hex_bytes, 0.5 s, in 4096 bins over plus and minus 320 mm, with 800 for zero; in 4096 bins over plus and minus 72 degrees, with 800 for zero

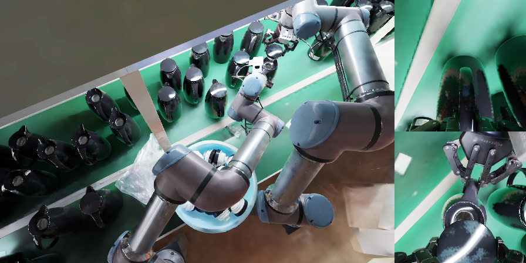R 359 765 667, 0 100 0, -95 0 32, 78. L 317 860 589, 38 71 60, -84 0 54, 19. Camera 1016, 0 94 34, 100 0 0

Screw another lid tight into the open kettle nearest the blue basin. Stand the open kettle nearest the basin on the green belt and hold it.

8237FD8CE80080080051D800800800800800800FF6
